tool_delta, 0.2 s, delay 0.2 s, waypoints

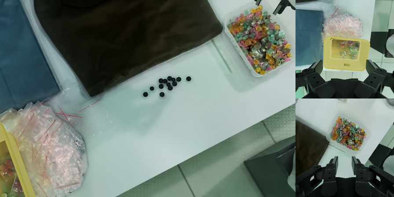R 225 610 335, 2 100 -5, 83 -5 -56, 29. L -302 541 47, 1 100 -1, 49 -1 -87, 85. Camera 854, 0 97 24, 100 0 0

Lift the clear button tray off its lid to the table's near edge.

R489490613487499426499
